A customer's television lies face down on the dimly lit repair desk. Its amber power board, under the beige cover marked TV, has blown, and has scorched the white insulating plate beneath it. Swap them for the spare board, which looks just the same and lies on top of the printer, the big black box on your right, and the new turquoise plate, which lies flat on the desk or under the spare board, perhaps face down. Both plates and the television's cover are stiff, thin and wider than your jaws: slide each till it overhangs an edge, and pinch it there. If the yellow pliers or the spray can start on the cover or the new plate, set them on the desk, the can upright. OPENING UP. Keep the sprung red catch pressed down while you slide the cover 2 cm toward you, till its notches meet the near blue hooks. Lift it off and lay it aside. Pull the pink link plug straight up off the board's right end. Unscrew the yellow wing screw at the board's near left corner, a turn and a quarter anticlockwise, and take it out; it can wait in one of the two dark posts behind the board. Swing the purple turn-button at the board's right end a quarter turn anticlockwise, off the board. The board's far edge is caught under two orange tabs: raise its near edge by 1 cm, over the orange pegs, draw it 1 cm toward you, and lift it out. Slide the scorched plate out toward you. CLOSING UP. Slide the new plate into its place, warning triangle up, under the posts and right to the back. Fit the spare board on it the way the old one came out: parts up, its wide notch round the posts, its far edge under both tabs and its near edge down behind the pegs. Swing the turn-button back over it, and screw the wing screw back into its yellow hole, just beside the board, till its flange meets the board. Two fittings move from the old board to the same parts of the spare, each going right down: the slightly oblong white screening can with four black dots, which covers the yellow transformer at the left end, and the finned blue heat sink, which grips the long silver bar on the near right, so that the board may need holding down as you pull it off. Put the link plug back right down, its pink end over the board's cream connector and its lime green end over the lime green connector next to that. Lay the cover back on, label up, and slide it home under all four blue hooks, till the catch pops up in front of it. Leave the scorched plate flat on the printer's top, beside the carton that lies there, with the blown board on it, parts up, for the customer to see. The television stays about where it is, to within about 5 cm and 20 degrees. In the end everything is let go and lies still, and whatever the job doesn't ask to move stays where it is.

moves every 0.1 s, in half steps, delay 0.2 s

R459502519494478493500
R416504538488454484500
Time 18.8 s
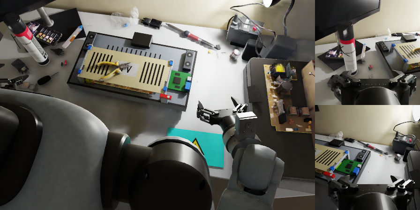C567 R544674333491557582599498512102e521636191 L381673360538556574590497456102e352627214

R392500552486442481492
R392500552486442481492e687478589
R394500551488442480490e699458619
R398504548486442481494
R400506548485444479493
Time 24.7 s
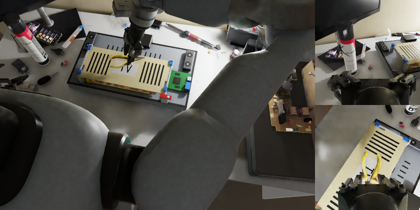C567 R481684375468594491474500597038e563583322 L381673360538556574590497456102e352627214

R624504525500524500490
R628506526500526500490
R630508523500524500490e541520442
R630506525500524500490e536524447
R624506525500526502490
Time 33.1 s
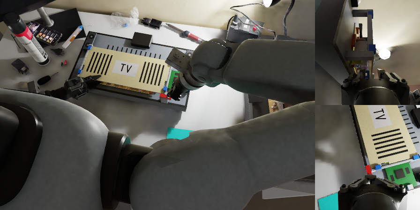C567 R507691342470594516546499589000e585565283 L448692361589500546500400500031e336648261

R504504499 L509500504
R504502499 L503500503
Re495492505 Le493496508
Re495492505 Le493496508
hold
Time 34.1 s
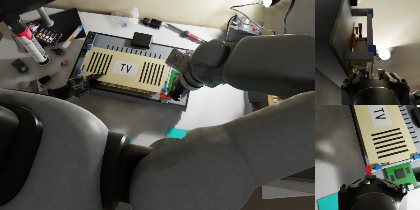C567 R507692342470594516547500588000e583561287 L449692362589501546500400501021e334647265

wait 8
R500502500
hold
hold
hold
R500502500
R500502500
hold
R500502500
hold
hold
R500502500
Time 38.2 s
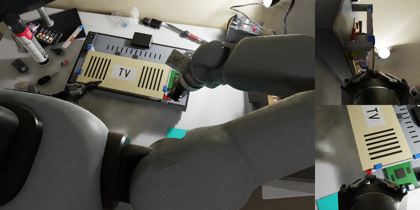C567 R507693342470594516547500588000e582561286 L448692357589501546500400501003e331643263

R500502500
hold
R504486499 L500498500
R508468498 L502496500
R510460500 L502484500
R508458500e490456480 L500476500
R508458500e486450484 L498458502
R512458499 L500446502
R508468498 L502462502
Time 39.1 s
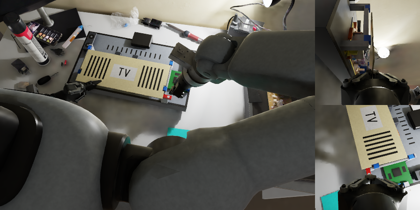C567 R510683341470594516547500588000e582554281 L448687357589501546501400501003e329641263

R504480499e485466497 L502482500
R502486500e479460508
R506488501
R504488499
R502488498
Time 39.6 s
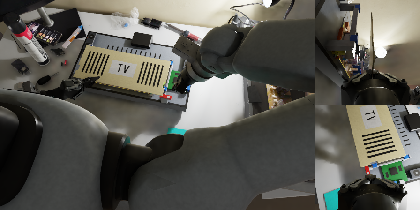C567 R511678342470594516547500588000e579547280 L448683356589501546500400501003e328639263

R502490498e481468508
R500496500e482472512
Le496496509
Le496496509
hold
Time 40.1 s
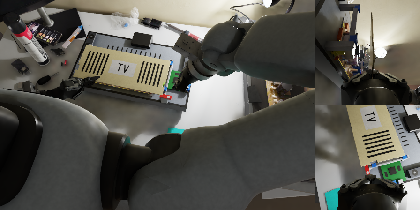C567 R511677341470594516547500589000e576543280 L448683357589501546500400501003e327639263

hold
hold
R496498509501476496514 L484492464
R494494518500454492507 L467486431
R494492530501446487506 L455488413
R495492532503446487500 L452484418
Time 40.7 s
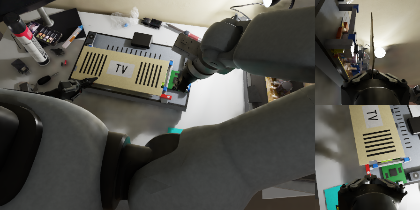C567 R510676343471595510527499596006e572540286 L443681348589500546500400501003e323631260

R492492530504444489500 L434492428498498500497e470422465
R492492530504444489500e466492550 L417502438498496502497e475422469
R492492530503444487506e467496548 L401510449499494504497
R488492529501444487506 L394516455499494504497
R488492529502444489508 L390518456497494505497
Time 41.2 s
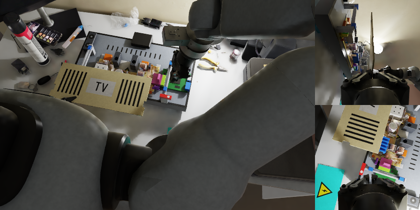C567 R509675348478598500481496598007e562536299 L427679333588500548500400501003e316614253

R490492531504446489505 L388520456497494505497
R492494530504446489506 L394524453497496505497e496458480
R490496529504444489500e471506537 L398532452497496505497e503472475
R486504532506444489500e477514536 L409546448497496507497
R480510533507446492500 L418558444497498507497
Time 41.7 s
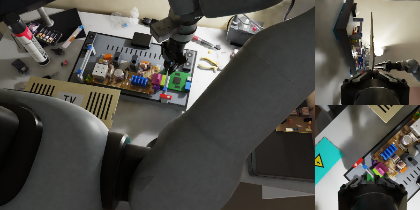C567 R507674356491599494432498573017e552535311 L399684320585503552502400502003e314602250

R478520531507444494500 L431574437495500507497
R477526536507444494500 L439586433496500509497
R475530534507444494500 L445590432496502509497e524548470
R473532536509446496500e493538534 L446590430494502509497e527554472
R484520520506470499500e506530519 L463558461495500505497
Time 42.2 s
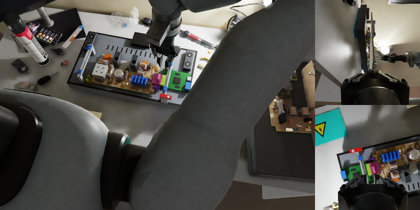C567 R503679363499600498406500535017e546538318 L385699305586507550506400504003e316606246

R489506504500492502500 L483524487
R497498505 L497502503
R499498504
hold
hold
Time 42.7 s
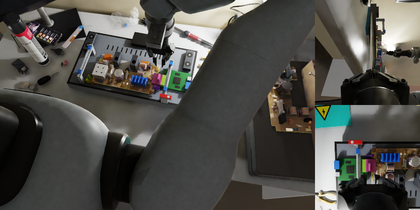C567 R501682366500600500403500522017e545542322 L381706301586510550508401506003e319612243

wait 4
R498528492 L498510498
R497552486 L498518498
R499562476 L500520500
R502552479e512542518 L502516498
R503530487e514532509 L502510498
R500524492 L502514498
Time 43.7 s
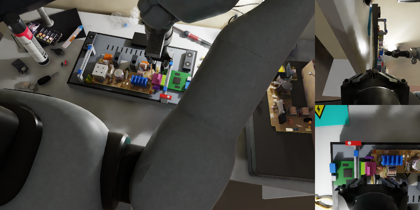C567 R501692363500600500402500522017e546548326 L380710301586511550509401506003e320615244

R500524500 L500520498
R500526498 L500520498
R502520500 L500516498
R504510499e507516503 L500518498
R504504501e508512500 L500520498
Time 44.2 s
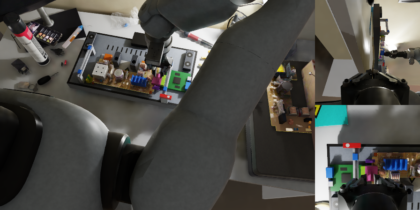C567 R500696362499600500402499522017e547552327 L380712301586510550508400506003e321618244

L499522496
L497524495
L497526495
L497524495
L497520495
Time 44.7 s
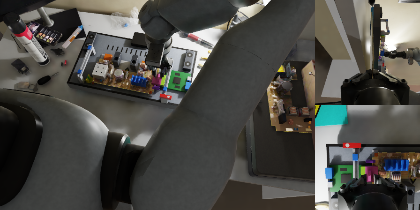C567 R500697362499600500402499522017e548554327 L381715301586508550507400505004e323621244

L497516495
L499514494
L499514494
L499514494
L499512494
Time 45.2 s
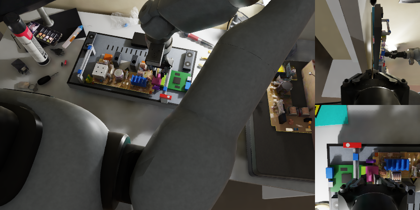C567 R501697363500600500402500522017e548554327 L381716301586509551507400505005e323622244

L499508496
L499504496
hold
hold
hold
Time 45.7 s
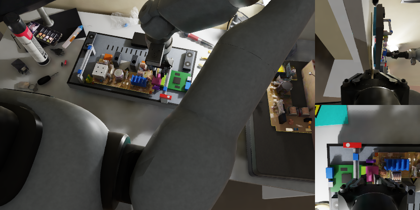C567 R501697363500600500402500522017e548554327 L380717301586510551508401506006e323622244

R500500500500500500482 L500500498500500502520
R500500498500500500482 L500500500500500502520
R500500498500500500490 L501490504502500498516
R500500500500500500494 L502488510503500497505
R500500500500500500494 L502492508
R500500500500500500494 L501496504
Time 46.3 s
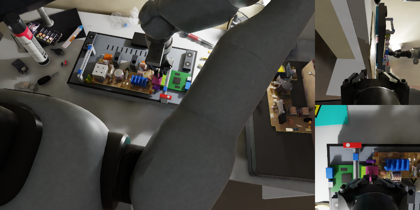C567 R501697363500600500402500522006e548554327 L380718300586512550510401506025e323622244

hold
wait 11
R500488500 L477500487497500505500
R500476500 L453500473492500512500
R498468500 L439500464491500514500
R498468500 L443500463491500514500
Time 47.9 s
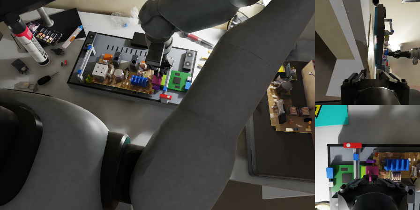C567 R501694363500600500402500522006e548553327 L374717297585517550514401509025e320614246

R503474524500502500494 L460452494501514524500
R510478549500506500494 L476404521514530536500
R514490577502520500494e502522510 L505380552522538534500e455330565
R514500583502530500494e500536518 L527390549523536530500e488356521
R512506585500534500494 L548420563531532528500
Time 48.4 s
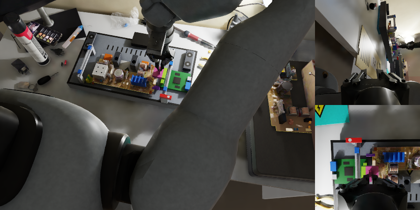C567 R503690372500600499405500531007e547552327 L365701300585538536542409496025e313591250

R512506587502534500494 L568444582536530527500
R508510578502530500494 L587458590540530522500e513506456
R509516561502524500494e498546519 L591466593541528520500e513536454
R505524534502512500494e507544513 L591468601543526521500
R499530513 L592470597543530521500
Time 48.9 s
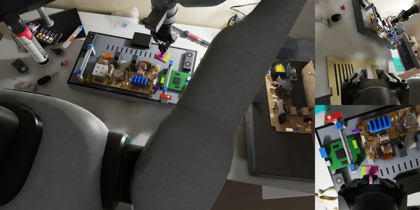C567 R505692388501600500415501552007e546560331 L379691319583548528555427460025e312580250

R498534500 L594470595543532521500e494556520
R498534502 L591472593541530522500e492562528
R500522500 L590470595541526522500
R502508500e508516500 L591472591541530522500
Re510512498 L590474585540532522500
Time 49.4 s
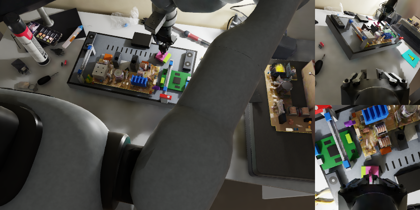C567 R505699390500600500416500554007e546566333 L401685345579555527553461424025e311590259

L585478584540532524500
L572484569532534526500
L559488555523534530500
L539496539513536534500
L530498526508540537500
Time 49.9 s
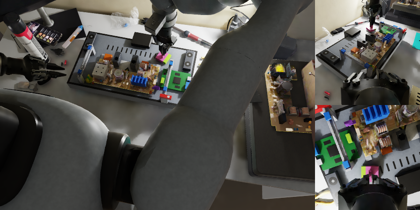C567 R505699390500600500416500554007e547568333 L420681364572566522532497405025e310588291

L518502519502540540500
L516500517501540543500
Re508510498 L514502516502540540500
Re508512498 L514504516506542536500
L509506512507544531500e584432595
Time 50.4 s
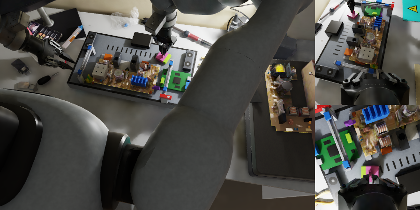C567 R505699390501600500416500554007e547568333 L426681368549587501494505400025e321575322

L508504510506546529500e589432583
L506506509507548525500
L508506507508550519500
L507506505509550514496
L507506503511552512500
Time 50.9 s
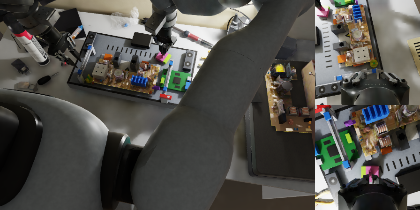C567 R505699390500600500416500554007e548569333 L430682369524597491448505415025e342561343

L506506501510556508495
L506506499509556506500
L506506499509554506500
L505508497509556506500
L505506497510556508495
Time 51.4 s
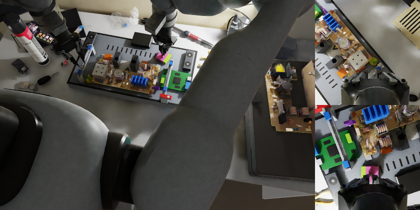C567 R505699390500600500416500554007e548569333 L432683369513599491415507447020e353556349

L507506496510556508495
Re506510499 L509506496509556506495
Re508510498 L507506494509556504500
L507506494509556506500
L509506494509556506500
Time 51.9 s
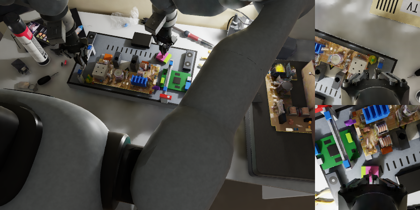C567 R505699390500600500416500554007e549570333 L434685369504600496400504497014e362553352

L505504493505534503500e511502506
L501502494500508502500
hold
hold
hold
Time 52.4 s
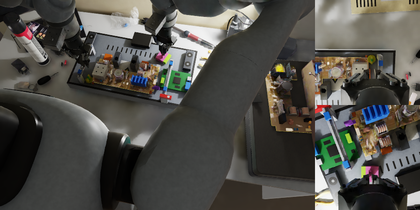C567 R505699390500600500416500554007e549570332 L435685368500600499402500521014e366552354

hold
R500502498500500500514
R500500500500500500513
R500500498498500500511
hold
hold
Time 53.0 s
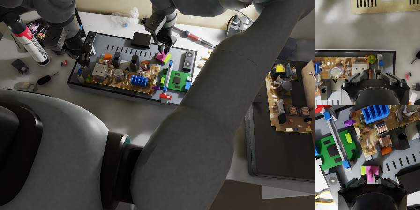C567 R505699390500600500416500554018e549570332 L435685368500600499402500521014e366552354

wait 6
R500484500 L496518493
R498466500 L492534483500502500500
R499452504 L490544473
R501452504 L492544473
R499472486502516500500 L494526483
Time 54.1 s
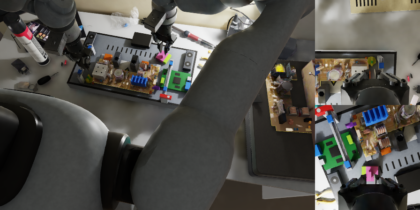C567 R505693390500600499416501554018e550568331 L434692365500600500402500522014e366555355

R496488470502532500500e527500482 L496510491
R493498457500536500500e530508479
R488498455498536502500
R490498455498536502500
R493498459500536500500
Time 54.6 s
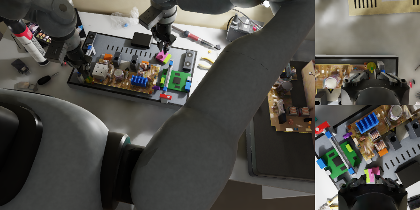C567 R504690382500600500435500576018e555567327 L434694364500600500402500522014e367557356

R494496460500536500500
R490496461500534502500
R492496461500536502500
R491496459500536500500e528514480
R491496459500536500500e526516480
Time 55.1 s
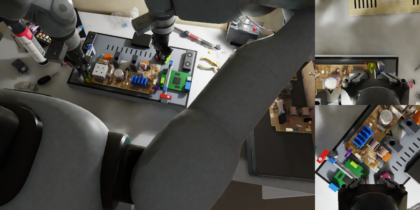C567 R502689372500600500464500593018e560568323 L433694363500600499402500522014e367557356

R489498457500536502500
R491498459500536502500
R491498459500536500500
R495500475500520500500e463424510
R513496485503514493500
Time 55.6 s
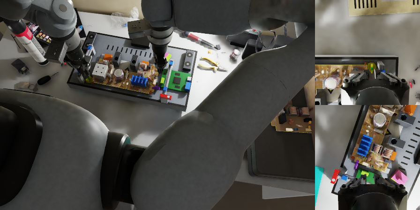C567 R498689362498600499495501600018e562565320 L433694363500600499402500522014e367557356

R508498478502522498500
R503498475500520498500e464442504
R507498486501510496500e464452506
R508500490501508496500
R503500487500512498500
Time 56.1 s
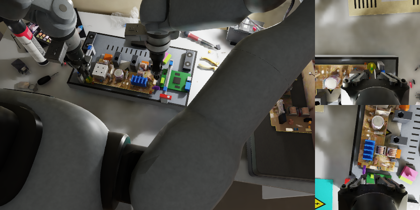C567 R498688359499600500509500600018e555554322 L433694363500600499402500522014e367557356

R501500485500512500500e487480499
R504500489502510500500
R503500487502510498500
R503500485500512498500e482476500
R504498491500506498500e472470504
